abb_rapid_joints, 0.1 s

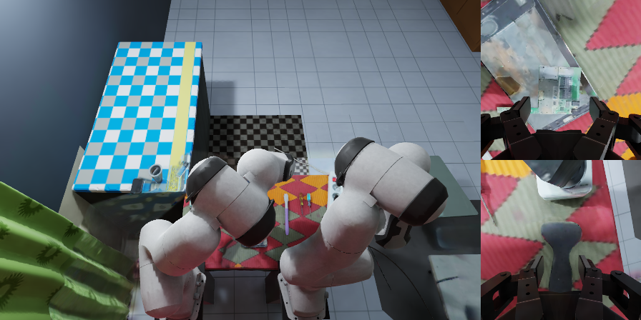R joints 2 13 -54 -159 -141 197 63, 177 -376 42, 0 0 -100, -28 -96 0, 42. L joints -78 31 40 -129 143 212 -22, 262 -44 45, 0 1 -100, 54 84 1, 70. Camera -118 20 1156, 49 -2 -87, -1 -100 1
T_ROB_R: MoveAbsJ [2.5,13.2,-54.1,-158.8,-141.1,197.1,62.9], vmax, fine, tool0;
T_ROB_R: g_MoveTo 42.2;
T_ROB_L: MoveAbsJ [-78.0,30.7,40.0,-128.7,143.2,212.4,-22.0], vmax, fine, tool0;
T_ROB_L: g_MoveTo 70.1;

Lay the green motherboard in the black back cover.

T_ROB_R: g_MoveTo 42.3;
T_ROB_L: MoveAbsJ [-76.5,31.6,38.8,-127.5,142.9,212.8,-21.4], vmax, fine, tool0;
T_ROB_L: g_MoveTo 70.4;
